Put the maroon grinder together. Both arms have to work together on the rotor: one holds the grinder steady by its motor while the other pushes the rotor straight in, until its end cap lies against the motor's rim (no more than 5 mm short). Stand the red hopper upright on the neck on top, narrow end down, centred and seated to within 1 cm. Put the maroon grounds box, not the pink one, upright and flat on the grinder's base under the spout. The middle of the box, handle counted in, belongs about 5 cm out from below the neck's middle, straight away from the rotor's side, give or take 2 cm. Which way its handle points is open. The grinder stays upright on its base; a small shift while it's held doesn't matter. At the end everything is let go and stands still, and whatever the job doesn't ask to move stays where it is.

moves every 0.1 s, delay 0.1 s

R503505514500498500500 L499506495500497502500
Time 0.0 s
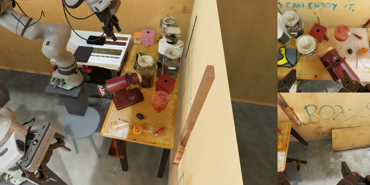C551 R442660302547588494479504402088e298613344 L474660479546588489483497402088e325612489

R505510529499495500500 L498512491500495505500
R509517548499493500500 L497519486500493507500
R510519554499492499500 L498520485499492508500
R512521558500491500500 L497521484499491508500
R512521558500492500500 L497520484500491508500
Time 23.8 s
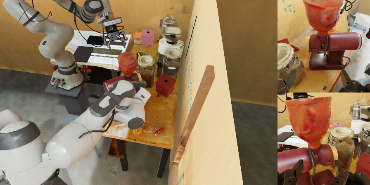C551 R496708433498538592600502501056e424631303 L469699497531565431409500459088e341607516

R551515503482519501493
R549519506483518502500
R546528508483517503500
R541531514483516504500
R533535523484514505500
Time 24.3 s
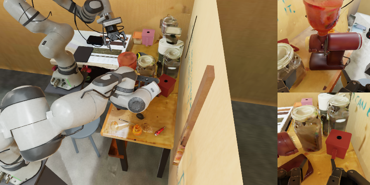C551 R520719436523565573595501469049e425624328 L469699497531565431409500459088e341607516

R530537526485513506500
R527540525486512506500
R526539526487511506500
R522533525489509505500
R520529520490508504500
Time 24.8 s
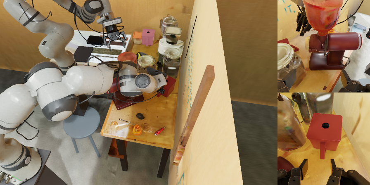C551 R531739450528582550587501450049e426632360 L469699497531565431409500459088e341607516

R513514508494505502500
R506503501
R501496497
R501497497
hold
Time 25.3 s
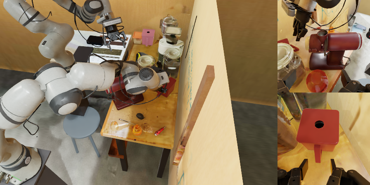C551 R534742452529585544584500446049e425640369 L469699497531565431409500459088e341607516

hold
hold
hold
hold
hold
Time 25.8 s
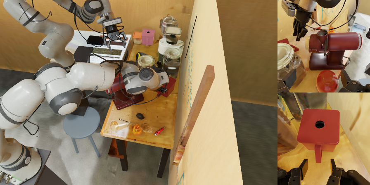C551 R534742452528585544584500446049e426642369 L469699497531565431409500459088e341607516

hold
R503509503499497501507
R507518507498494501507
R511525510497492502505
R512526510497493502500
R509518508498495501500
R507512506
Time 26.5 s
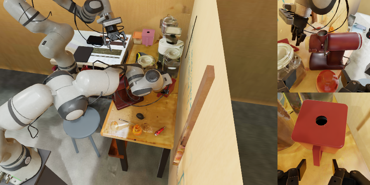C551 R537752456522587544589500455056e428653371 L469699497531565431409500459088e341607516

R504510505
R503511505
R504512504
R504512504
R502506503500500500460
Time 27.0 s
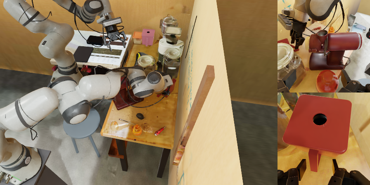C551 R539758458521587544590500456056e429663372 L469699497531565431409500459088e341607516

R501501501500500500460
R501499499500500500460
R500500499499500500460
R499501500499500501469
R500501500500500500479
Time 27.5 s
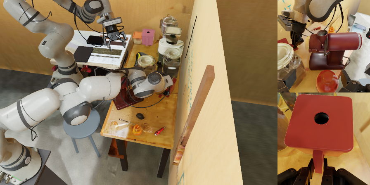C551 R539758459521587544590500456020e429665373 L469699497531565431409500459088e341607516

R501500500500500500483
R501501500500500500483
R499491495500498500483
R498482490500496500490
R494478476500489500490
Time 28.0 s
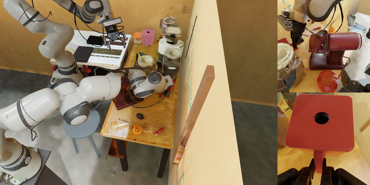C551 R539757457521587544591500458017e429663371 L469699497531565431409500459088e341607516

R489480468500483501490
R484490463501479501490
R484493466501477501490
R481497472501476501490
R481498474501475500490
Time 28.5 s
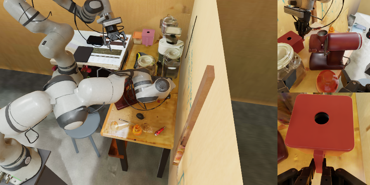C551 R533751441504588548600500491017e433649359 L469699497531565431409500459088e341607516

R480499480501476500490
R479499483500477500490
R478499490500481500490
R478499493500485500490
R486500496500492500490
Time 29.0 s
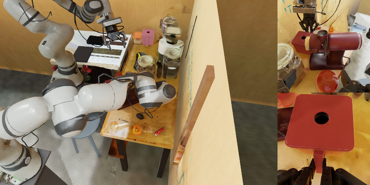C551 R522751432484587546594500533017e434646352 L469699497531565431409500459088e341607516

R495499498
R500498500
hold
hold
hold
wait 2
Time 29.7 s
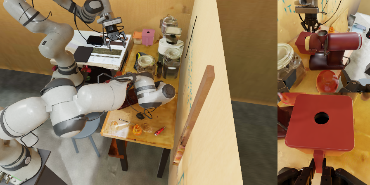C551 R520751431483587545594500535017e434645351 L469699497531565431409500459088e341607516

hold
hold
R497501502500499500490
R494503504500497500490
R491504505500496500490
R492504504500497500490
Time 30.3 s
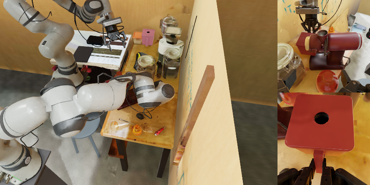C551 R518752433482587545593500538017e434645351 L469699497531565431409500459088e341607516

R492503506500495500490
R492502508500493500490
R491501511500492501490
R492502512500492500490
R493502511500491500490
